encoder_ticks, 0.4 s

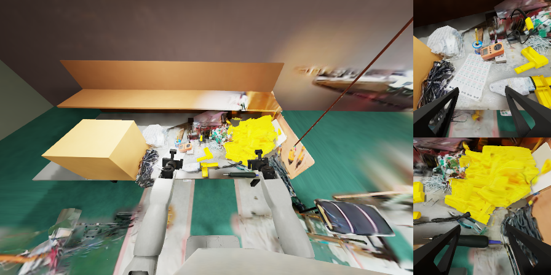R joints 7 -10 0 97 -1 -40 0, 588 -293 202, 77 -7 -63, 3 -99 14, 89. L joints -6 10 -1 -97 0 40 -1, 595 294 202, 77 9 -63, -2 -99 -17, 89. Torso joints -65. Base. Camera 159 59 943, 66 0 -75, 0 -100 0
2123,1937,2049,3155,2035,1591,2053,89,1982,2158,2041,950,2050,2503,2040,89,-65,0,0,2048

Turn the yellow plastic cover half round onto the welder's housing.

2123,1937,2049,3155,2035,1591,2053,89,1982,2158,2041,950,2050,2503,2040,89,-65,19,1,2048
